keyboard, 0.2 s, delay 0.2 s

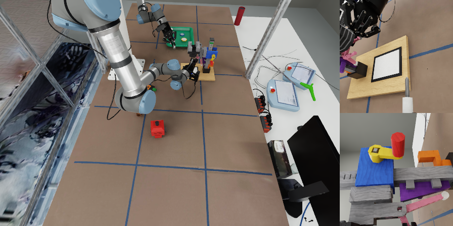R 209 858 1075, 52 1 85, -2 100 0, 8. L 42 867 1283, 47 71 -53, -82 57 3, 13. Camera 1005, 1 82 57, 100 -1 0

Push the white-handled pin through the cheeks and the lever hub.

R> x8 L> d46 r2 s23 l8 x13
